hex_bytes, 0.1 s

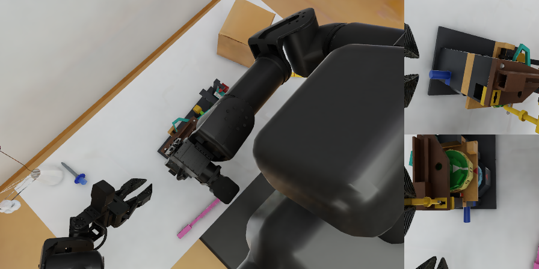R -68 771 96, -21 97 16, -63 -1 -78, 8. L -172 897 23, 51 70 50, 81 -19 -55, 21. Camera 1049, 0 98 20, 100 0 0

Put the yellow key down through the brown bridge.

7F67F27F67FD7F47F9FFF7D57887CD7F7801802C86
